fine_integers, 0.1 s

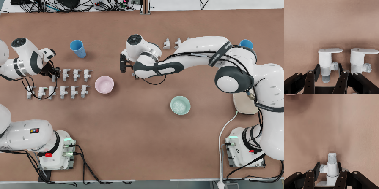R 431 71 19, -1 0 -100, 100 2 -1, 45. L 429 618 18, 0 0 -100, 2 -100 0, 46. Camera -88 40 1025, 35 0 -94, -1 -100 -1
43150,7051,1865,-21996,-22408,90,4466,42930,61815,1805,31406,245,27,4646

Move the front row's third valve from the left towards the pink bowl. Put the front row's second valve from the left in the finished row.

42943,6838,1981,-22014,-22399,94,5615,42604,61765,1919,31404,245,-1,5627
